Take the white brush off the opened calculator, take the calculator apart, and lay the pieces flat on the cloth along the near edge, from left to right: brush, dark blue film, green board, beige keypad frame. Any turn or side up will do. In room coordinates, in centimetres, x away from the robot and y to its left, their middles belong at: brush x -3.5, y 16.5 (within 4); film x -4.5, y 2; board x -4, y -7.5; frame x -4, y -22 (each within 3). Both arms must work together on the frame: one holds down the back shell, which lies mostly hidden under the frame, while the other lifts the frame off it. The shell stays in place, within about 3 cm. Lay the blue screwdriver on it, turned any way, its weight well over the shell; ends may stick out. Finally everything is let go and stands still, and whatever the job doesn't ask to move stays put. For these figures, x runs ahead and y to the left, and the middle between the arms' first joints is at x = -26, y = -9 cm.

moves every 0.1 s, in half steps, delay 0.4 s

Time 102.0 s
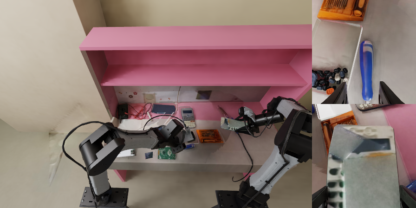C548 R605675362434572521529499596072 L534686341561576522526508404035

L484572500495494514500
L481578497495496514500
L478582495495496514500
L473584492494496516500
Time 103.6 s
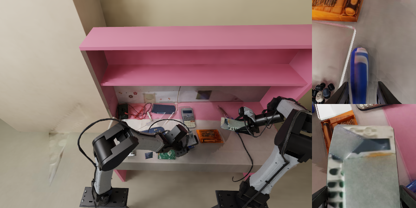C548 R605675362434572521530499596072 L539695341561575523526508404031

L500502498500500500492
L499502496498502500495
L499502496498500500495
L500502498500500500505
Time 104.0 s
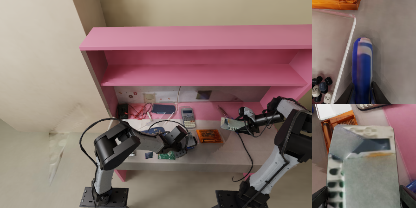C548 R605675362434572521530499596072 L537699341559578524528508404017

hold
hold
hold
hold
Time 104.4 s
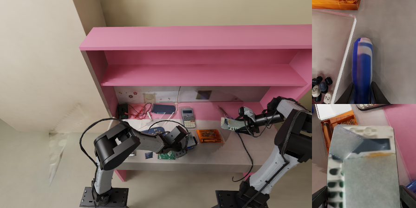C548 R605675362434572521530499596072 L537699341559578524528508404017

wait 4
L509502496498504500500
L519502493498508500500
L535500491498514500500
L549500490498518500500
L557500488498522500500
L500500500500500500500
L500500500500500500500
L488502501
L490502500
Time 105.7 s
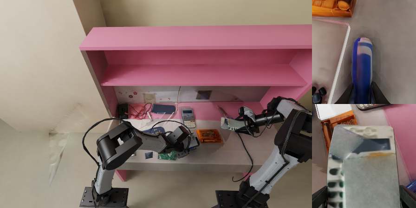C548 R605675362434572521530499596072 L540699340559578522525508404017

L490502500
L490500500
L492496500499502502500
L492494500
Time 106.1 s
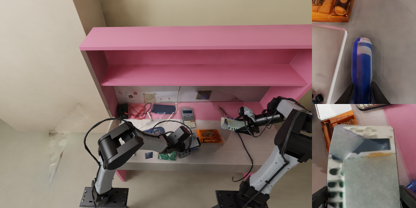C548 R605675362434572521530499596072 L542699340560577521524508403017

L494490501500504500500
L504490501500508498500
L514490499500512498500
L524490496500514498500
L536490495500518498500
L546490495500520498500
L552490493499522496500
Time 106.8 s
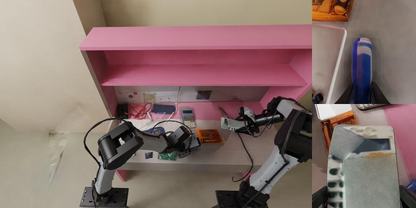C548 R605675362434572521530499596072 L542699340560577521524508403017

L554492493501522496500
L554492493501522496500
L554492493501522496500
L554492493501522496500
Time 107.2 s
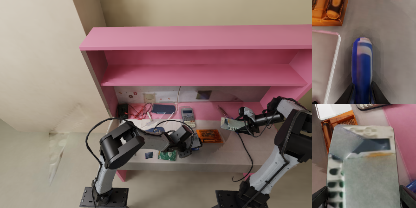C548 R605675362434572521530499596072 L544699339559579517519506402017

L549482496502520493500
L543474498504518491500
L535450502505514488500
L534426504506510484500
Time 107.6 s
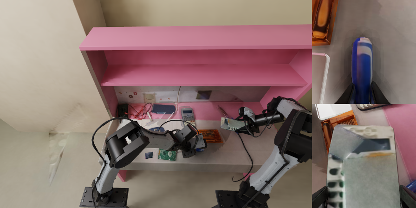C548 R605675362434572521530499596072 L549699338560579512513506401017

L535404508509508479500
L535384510513508476500
L536376512514508474500
L539376515514508474500
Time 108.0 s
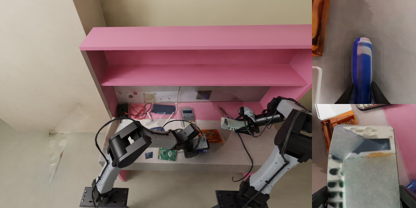C548 R605675362434572521530499596072 L552699336560579508507504400017

L536394514513506476500
L534410514511506479500
L532418515511506479500
L532418515512506481500
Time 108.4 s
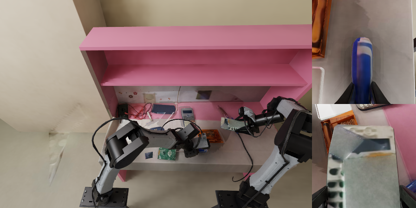C548 R605675362434572521530499596072 L552694335562578508506505400017

L532418513512506481500
L532418513512506481500
L528428512510506481500
L518452508505504488500
L509482504
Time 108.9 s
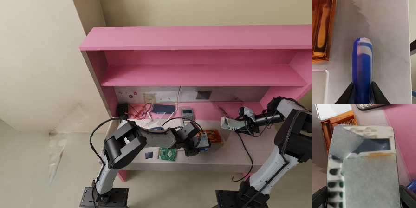C548 R605675362434572521530499596072 L553692336562578508506505400017

hold
L498508500
L496508501
L497508503
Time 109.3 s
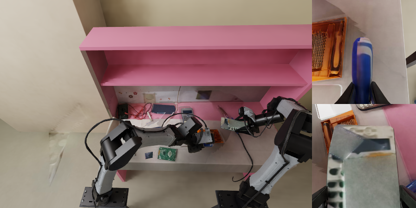C548 R605675362434572521530499596072 L557682337569571510504509401017

L499508502
L498508500
L499506502
L499506502
L499506502
L499506502
L495506505500498500500
L492506510500494500500
L477506524498486500500
L464506538498478500500
L435508563497462503500
L413508581495450503500
R497500497 L400500597496440501500
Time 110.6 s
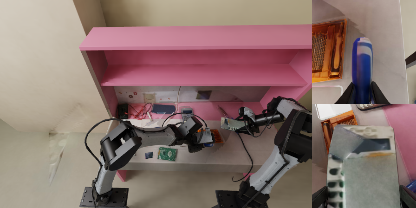C548 R605675362434572521530499596072 L557681337569571509504509401017

R495502495 L396494604498436500500
R479504481500496500500 L394498605496434501500
R463504468500492500500 L394504605496432501500
R439504447500486500500 L401508599496440501500
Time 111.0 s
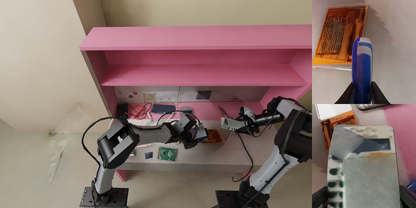C548 R605675362434572521530499596072 L550683346567572519519508402017

R425500438503480497500 L410510593498448500500
R414500429503478497500 L419512588498458500500
R411504425503476497500 L427516588500464500500
R411506423503476497500 L434522593500468500500
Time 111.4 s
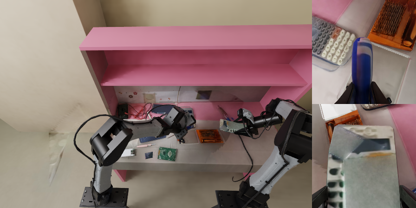C548 R602677359433571519528502596072 L536682363558573537548507412017

R410508421503476497500 L442526597500468500500
R411510425502476500500 L442530597500470502500
R413512431500478500500 L444530596500470502500
R412516444498484500500 L444528596500470500500
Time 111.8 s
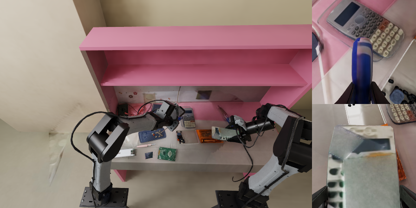C548 R588677348431571511517501599072 L524683377550573547564505423017

R410518452498490500500 L441528595500470500500
R409520465 L450530580499472502500
R406522472491506504500 L457530568499474502500
R412526479487510505500 L471532550493480506500
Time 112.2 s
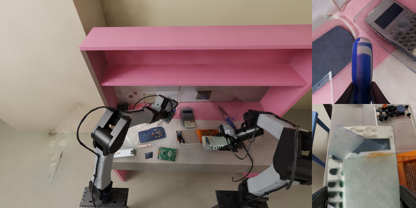C548 R573679337431572502502499600072 L516685392544572554574506432017

R421530480483512504500 L479536540488482509500
R442540481483512504500 L482536537488484509500
R458552482484510502500 L486534536490484509500
R480560478484508500500 L484536527491486506500
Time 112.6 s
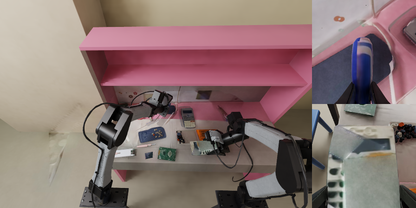C548 R558683334432573501494494600072 L511688405538572558580506441017

R492560475485506499500 L482536519495488505500
R501550479489504499500 L480538511497490505500
R501542479491502498500 L480540509497490505500
R501534481493500498500 L482534509499490502500
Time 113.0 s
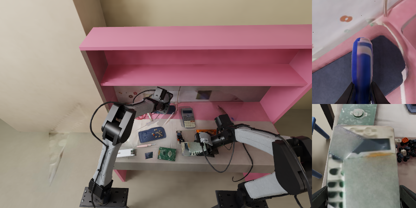C548 R548689335431572502497495600072 L511691410533577555582505443017

R502532483494500500500 L482528509499490502500
R502526483 L479526507499490502500
R501518481 L479528505497492505500
R500512484496500499514 L479528505497492505514
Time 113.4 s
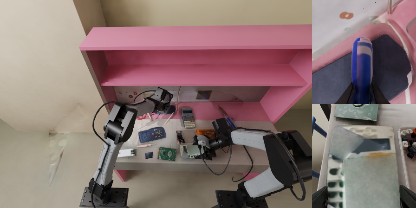C548 R548695334431572501500499600072 L511693411532578554583505444017

R501510485 L480528503497492505500
R501510485498500499496 L482524502497492503496
R501510485498500499494 L487520499497494503491
R501508487 L493516496
